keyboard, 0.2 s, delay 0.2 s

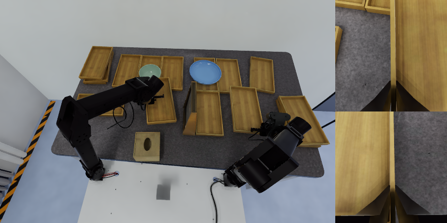R 453 751 349, 7 78 63, 99 0 -11, 5. L -115 723 489, -11 87 48, 99 5 13, 5. Camera 834, -1 86 50, 100 1 0

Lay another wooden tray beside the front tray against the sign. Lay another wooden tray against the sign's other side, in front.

R> a4 f21 w1 x5 L> d4 f29 s3 e1 x5
